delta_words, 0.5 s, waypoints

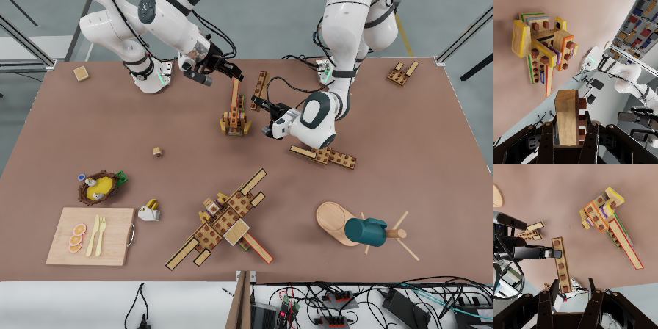R -51 604 578, 56 81 17, -70 35 62, 54. L 33 701 544, -64 29 71, -60 -76 -24, 44. Camera 939, -2 94 34, 100 2 0

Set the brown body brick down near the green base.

R away 1 tipaway 0 close 1 L left 38 up 24 away 13 tipaway 1 cw 6 tipleft 4 close 40
